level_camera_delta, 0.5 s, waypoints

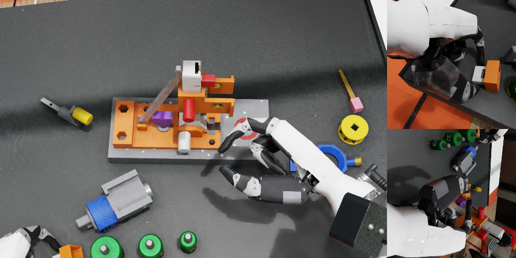R 34 621 222, -97 25 -1, -5 -16 99, 17, tips 11 89 181, 0 121 181, -11 82 116, -28 85 117, -46 87 119. L -180 761 122, 58 81 14, 24 0 -97, 37, tips 6 -76 185, -4 -130 181, -16 -83 118, -33 -83 117, -51 -87 118. Camera 769, 0 92 39, 100 0 0

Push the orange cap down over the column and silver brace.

R500500500500500500505t500500500i500500500 L499503501499500502463t500496499i500505499
